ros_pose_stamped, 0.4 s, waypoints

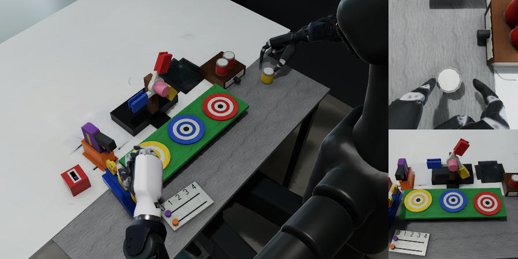R 487 -352 65, -1 50 -87, 100 1 0, 51, tips 12 89 171, 12 156 187, -2 93 119, -22 96 123, -41 100 123. L 430 284 223, 88 -8 -48, 15 -90 41, 52, tips 31 96 166, 32 169 174, 30 105 106, 50 108 102, 68 113 99. Camera -67 579 1036, 43 -45 -78, -72 -70 0
right_pose: {position: {x: 0.4867, y: -0.3516, z: 0.0650}, orientation: {x: -0.680, y: -0.687, z: -0.179, w: 0.184}}
right_gripper: {position: 0.0513}
right_thumb: {thumb_x: 0.0125, thumb_y: 0.0889, thumb_z: 0.1708}
right_index: {index_x: 0.0121, index_y: 0.1557, index_z: 0.1866}
right_middle: {middle_x: -0.0022, middle_y: 0.0927, middle_z: 0.1185}
right_ring: {ring_x: -0.0216, ring_y: 0.0964, ring_z: 0.1234}
right_little: {little_x: -0.0407, little_y: 0.0998, little_z: 0.1226}
left_pose: {position: {x: 0.4296, y: 0.2842, z: 0.2235}, orientation: {x: 0.842, y: 0.171, z: 0.491, w: 0.145}}
left_gripper: {position: 0.0518}
left_thumb: {thumb_x: 0.0306, thumb_y: 0.0964, thumb_z: 0.1663}
left_index: {index_x: 0.0323, index_y: 0.1690, index_z: 0.1741}
left_middle: {middle_x: 0.0304, middle_y: 0.1054, middle_z: 0.1057}
left_ring: {ring_x: 0.0505, ring_y: 0.1079, ring_z: 0.1023}
left_little: {little_x: 0.0675, little_y: 0.1134, little_z: 0.0993}

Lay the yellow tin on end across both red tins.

right_pose: {position: {x: 0.4819, y: -0.3530, z: 0.0571}, orientation: {x: -0.680, y: -0.686, z: -0.180, w: 0.186}}
right_gripper: {position: 0.0585}
right_thumb: {thumb_x: 0.0125, thumb_y: 0.0889, thumb_z: 0.1707}
right_index: {index_x: 0.0122, index_y: 0.1549, index_z: 0.1866}
left_pose: {position: {x: 0.4296, y: 0.2840, z: 0.2231}, orientation: {x: 0.842, y: 0.173, z: 0.489, w: 0.147}}
left_gripper: {position: 0.0564}
left_thumb: {thumb_x: 0.0306, thumb_y: 0.0977, thumb_z: 0.1662}
left_index: {index_x: 0.0323, index_y: 0.1676, index_z: 0.1741}
